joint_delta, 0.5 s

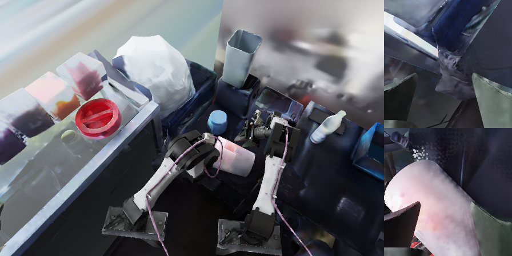R joints -15 170 125 -48 -48 -14, 467 -207 104, 15 73 -67, 3 -68 -74, 79. L joints -42 143 49 59 -60 2, 382 61 164, 88 36 -29, 17 -83 -53, 85. Camera -124 14 1181, 51 3 -86, 11 -99 2

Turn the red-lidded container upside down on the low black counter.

R500506510492407489501 L313693453677385551501
